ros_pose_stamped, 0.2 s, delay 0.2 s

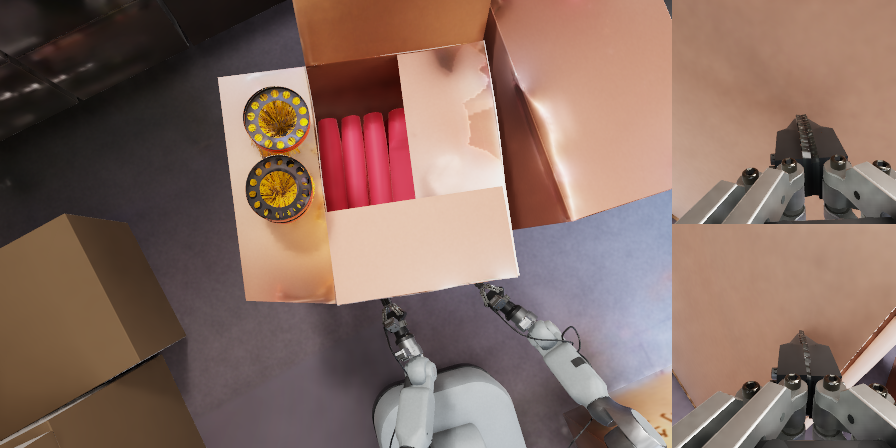R 516 -197 408, 79 48 -37, 60 -74 32, 0. L 545 138 419, 92 16 -36, 31 -85 42, 0. Camera 723 268 1794, 8 -2 -100, -24 -97 0
right_pose: {position: {x: 0.5158, y: -0.1970, z: 0.4078}, orientation: {x: -0.746, y: -0.359, z: -0.558, w: 0.055}}
right_gripper: {position: 0.0000}
left_pose: {position: {x: 0.5448, y: 0.1379, z: 0.4191}, orientation: {x: 0.785, y: 0.258, z: 0.558, w: 0.081}}
left_gripper: {position: 0.0000}

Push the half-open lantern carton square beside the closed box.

right_pose: {position: {x: 0.5207, y: -0.1912, z: 0.4098}, orientation: {x: -0.747, y: -0.362, z: -0.555, w: 0.059}}
left_pose: {position: {x: 0.5514, y: 0.1479, z: 0.4183}, orientation: {x: 0.786, y: 0.259, z: 0.556, w: 0.079}}
